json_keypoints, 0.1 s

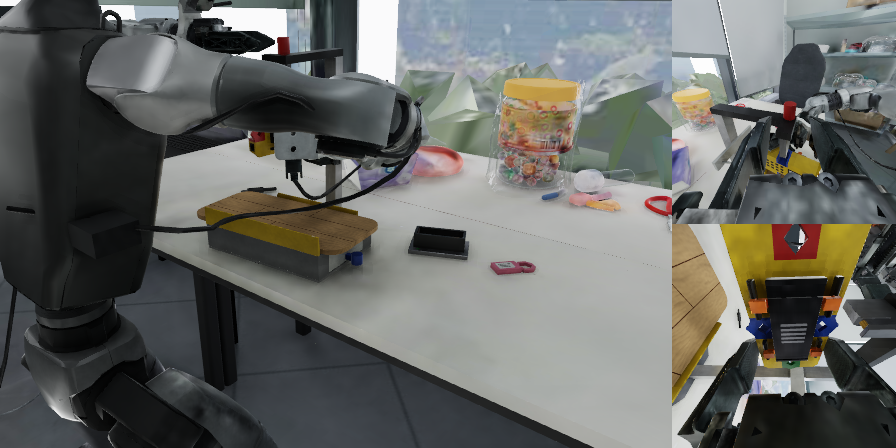R 278 -60 189, 23 97 -4, 1 4 100, 64. L 240 -30 302, 38 -93 1, -93 -38 2, 41. Camera -289 -607 359, 71 59 -38, 64 -77 0
{"right": {"points": [250.4, -176.7, 193.4, 277.3, -61.5, 146.8, 278.4, -58.4, 230.8]}, "left": {"points": [194.8, 81.2, 301.1, 212.0, -41.4, 302.5, 268.5, -18.3, 301.4]}}

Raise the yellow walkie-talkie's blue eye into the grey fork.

{"right": {"points": [250.7, -175.7, 197.9, 278.2, -59.2, 174.9, 278.1, -58.6, 218.0]}, "left": {"points": [194.8, 81.2, 301.1, 211.6, -41.6, 302.7, 269.1, -18.0, 301.7]}}
